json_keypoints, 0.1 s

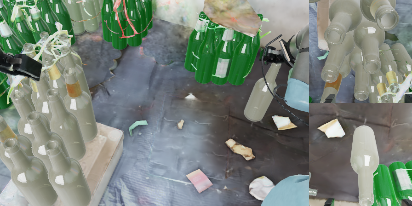R 662 -278 292, 57 -5 -82, 8 100 0, 87. L 374 341 426, 50 -1 -87, -1 100 -2, 87. Camera -4 1 850, 63 9 -77, 16 -99 2
{"right": {"points": [592.9, -271.8, 390.2, 657.4, -330.8, 292.1, 666.2, -224.3, 292.1]}, "left": {"points": [314.2, 342.1, 529.5, 373.7, 394.7, 424.8, 375.0, 287.6, 426.5]}}

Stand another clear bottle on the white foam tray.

{"right": {"points": [605.1, -272.5, 374.0, 669.4, -331.8, 275.9, 678.2, -224.7, 275.8]}}
